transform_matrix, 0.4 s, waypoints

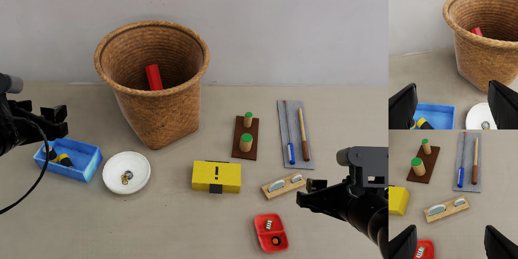R 279 -264 200, 73 7 -68, 4 -100 -7, 60. L 369 246 294, 87 -18 -47, -17 -98 5, 63. Camera -15 -27 723, 63 1 -78, 2 -100 0
right matrix: 0.683 0.035 0.730 0.279 -0.026 -0.997 0.073 -0.264 0.730 -0.069 -0.680 0.200; gripper: 0.060
left matrix: 0.467 -0.174 0.867 0.369 -0.039 -0.983 -0.177 0.246 0.883 0.049 -0.467 0.294; gripper: 0.063

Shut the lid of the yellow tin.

right matrix: 0.575 0.014 0.818 0.258 0.010 -1.000 0.010 -0.294 0.818 0.002 -0.575 0.210; gripper: 0.070
left matrix: 0.564 -0.024 0.826 0.274 -0.002 -1.000 -0.027 0.291 0.826 0.013 -0.563 0.222; gripper: 0.070
